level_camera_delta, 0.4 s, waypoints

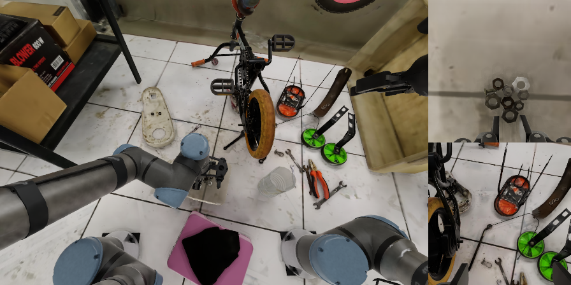R 390 321 309, -2 87 48, 100 2 2, 88. L -38 724 203, 0 100 0, -16 0 -99, 25. Camera 743, 2 89 45, 100 -3 0

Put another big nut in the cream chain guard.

L505501499500500500499
